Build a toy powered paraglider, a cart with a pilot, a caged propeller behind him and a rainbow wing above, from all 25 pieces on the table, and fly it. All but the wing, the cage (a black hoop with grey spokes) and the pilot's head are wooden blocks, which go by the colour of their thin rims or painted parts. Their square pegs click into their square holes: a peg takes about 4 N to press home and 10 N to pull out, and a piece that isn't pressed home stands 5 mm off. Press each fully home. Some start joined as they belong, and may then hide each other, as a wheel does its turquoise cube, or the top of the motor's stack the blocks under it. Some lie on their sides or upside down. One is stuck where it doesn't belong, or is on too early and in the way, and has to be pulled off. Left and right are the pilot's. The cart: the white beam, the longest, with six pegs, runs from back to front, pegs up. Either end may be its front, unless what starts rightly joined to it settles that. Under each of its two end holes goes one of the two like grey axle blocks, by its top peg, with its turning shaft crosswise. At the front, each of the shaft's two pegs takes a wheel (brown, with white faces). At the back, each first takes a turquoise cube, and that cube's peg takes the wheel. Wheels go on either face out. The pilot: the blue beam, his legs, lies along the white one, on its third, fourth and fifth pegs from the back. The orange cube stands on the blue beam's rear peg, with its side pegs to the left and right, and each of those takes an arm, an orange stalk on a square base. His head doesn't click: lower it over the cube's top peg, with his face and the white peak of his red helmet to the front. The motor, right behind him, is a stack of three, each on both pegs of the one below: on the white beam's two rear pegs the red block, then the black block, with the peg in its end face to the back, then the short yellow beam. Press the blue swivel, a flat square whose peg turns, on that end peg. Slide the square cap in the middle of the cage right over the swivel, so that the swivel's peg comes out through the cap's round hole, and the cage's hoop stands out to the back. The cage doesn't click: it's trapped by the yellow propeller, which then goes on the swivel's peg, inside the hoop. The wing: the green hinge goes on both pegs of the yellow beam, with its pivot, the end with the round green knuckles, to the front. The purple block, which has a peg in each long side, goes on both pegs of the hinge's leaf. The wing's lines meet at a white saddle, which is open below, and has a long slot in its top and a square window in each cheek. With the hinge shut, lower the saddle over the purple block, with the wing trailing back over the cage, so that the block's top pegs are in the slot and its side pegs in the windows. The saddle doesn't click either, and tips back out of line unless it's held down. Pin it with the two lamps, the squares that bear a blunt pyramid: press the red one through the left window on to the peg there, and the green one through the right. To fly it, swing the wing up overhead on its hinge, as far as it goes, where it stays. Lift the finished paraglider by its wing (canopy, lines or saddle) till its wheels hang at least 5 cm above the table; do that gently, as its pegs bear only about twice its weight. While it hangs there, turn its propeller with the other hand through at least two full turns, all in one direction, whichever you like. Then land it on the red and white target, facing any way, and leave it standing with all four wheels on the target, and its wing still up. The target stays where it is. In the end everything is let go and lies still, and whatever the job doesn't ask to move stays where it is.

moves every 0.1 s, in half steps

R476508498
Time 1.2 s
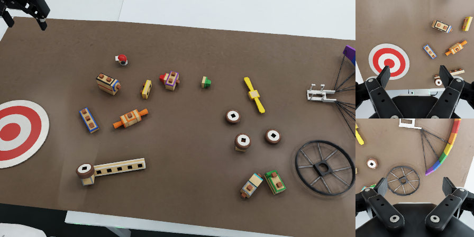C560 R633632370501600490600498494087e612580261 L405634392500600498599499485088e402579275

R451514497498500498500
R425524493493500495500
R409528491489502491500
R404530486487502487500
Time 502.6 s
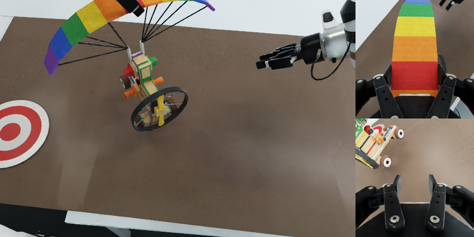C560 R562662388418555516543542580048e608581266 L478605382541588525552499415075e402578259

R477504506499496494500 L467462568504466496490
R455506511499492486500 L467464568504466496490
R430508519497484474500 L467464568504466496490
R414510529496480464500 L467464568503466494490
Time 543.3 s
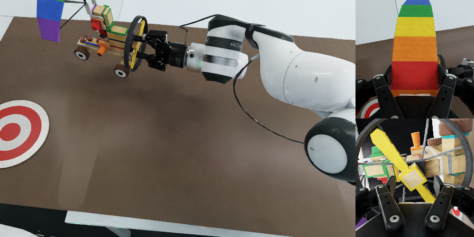C560 R467668411403498525495599486064e585616306 L442601424515586549596499472075e406580279

R492500517502506502500
R495500515500506504500
R499500512500506504500
R503500512500506502500
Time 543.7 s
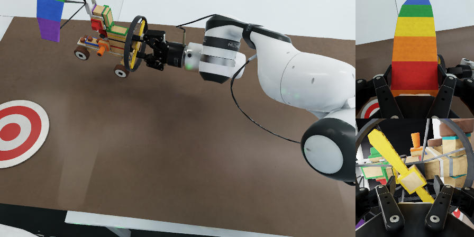C560 R466668412403498525494599486064e584617306 L442601424515586549596499472075e406580279

R503500512500506502500
R503498510500506502500
R503498508
R501500506
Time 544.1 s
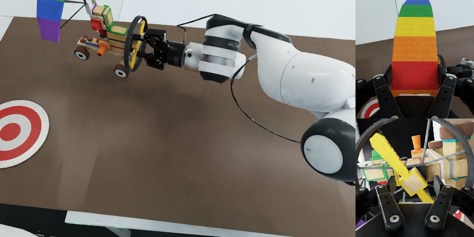C560 R466668413404498527494599486064e584617306 L442601424515586549596499472075e406580279

hold
hold
hold
hold
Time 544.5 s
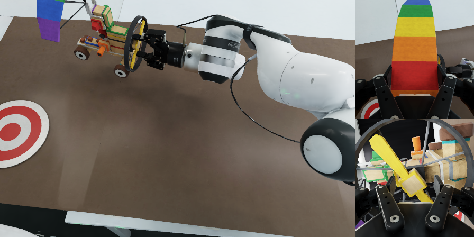C560 R466668413404497528493599486064e584617306 L442601424515586549596499472075e406580279

hold
hold
R500500500455498515500
R500500500410496527500
R500500498377494536500
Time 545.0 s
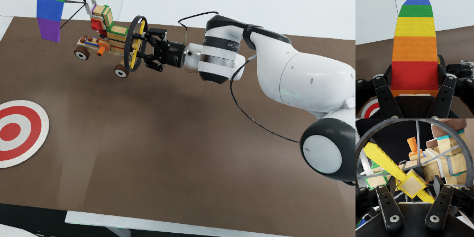C560 R466668414404497529486592464064e584618307 L442601424515586549596499472075e406580279

R502496498401494530500
R504496498393494533500
R506498497379494536500
R506500497360492542500
